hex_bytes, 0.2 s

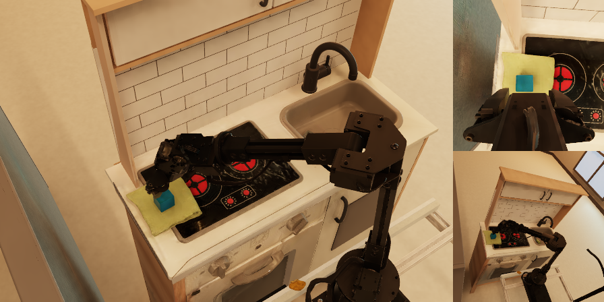R -96 705 522, -23 92 31, 81 0 59, 55. Camera 799, 0 76 65, 100 -1 0

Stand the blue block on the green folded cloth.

7EC7E3808800800800000
